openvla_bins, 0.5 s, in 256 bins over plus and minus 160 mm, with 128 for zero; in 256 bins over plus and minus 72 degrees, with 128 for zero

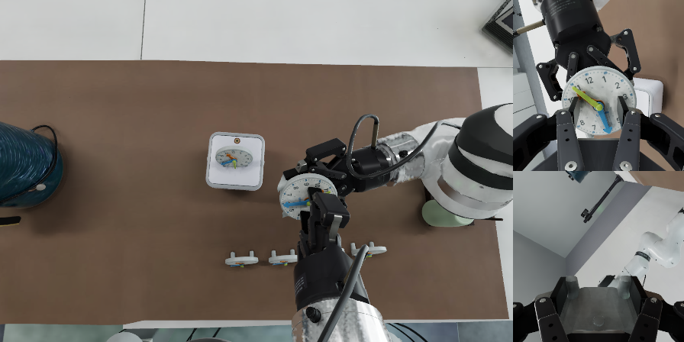R 59 37 422, -95 29 -7, 21 82 54, 69. L 86 54 386, 4 -56 83, -15 81 56, 48. Camera 765, 1 -14 -99

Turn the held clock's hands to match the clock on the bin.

128 128 128 128 128 128 141 128 128 128 128 124 135 195
